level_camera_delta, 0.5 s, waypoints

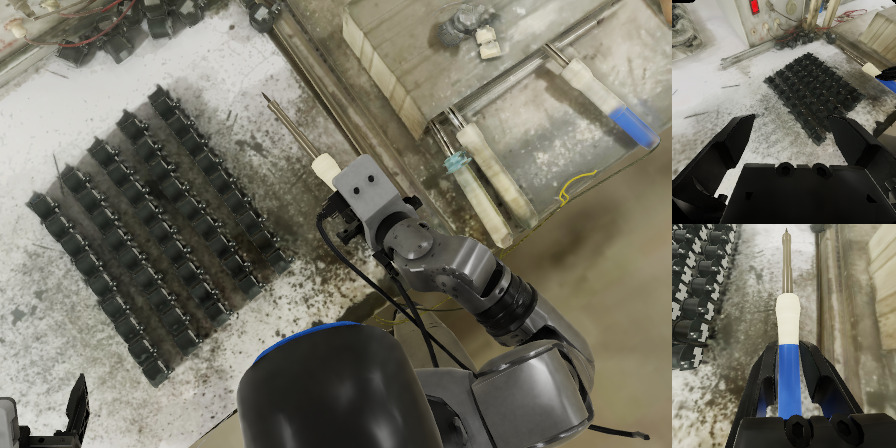R 17 930 188, -46 70 54, 76 0 65, 21. L -293 788 -30, 1 59 80, 100 -2 0, 82. Camera 967, 0 99 16, 100 0 0

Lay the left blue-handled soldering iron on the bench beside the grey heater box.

R490515497499498499479
